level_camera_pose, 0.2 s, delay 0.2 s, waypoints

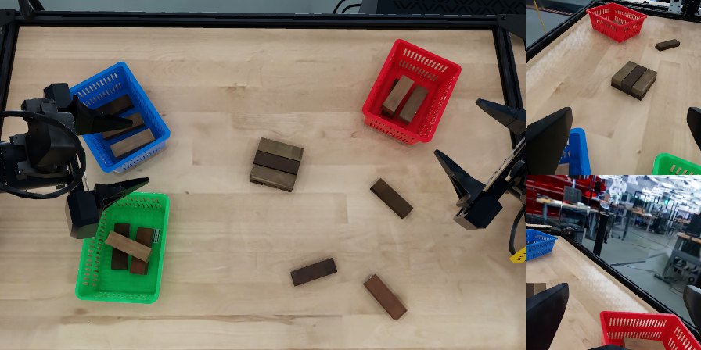R 270 534 219, -75 4 66, 64 -22 74, 80. L -156 560 195, 87 41 28, 32 -4 -95, 80. Camera 708, 3 96 29, 100 -3 0
R568634305425504566564478574080 L461640299587541528532496405080

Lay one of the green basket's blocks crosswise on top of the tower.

L464647289568573511517499402080
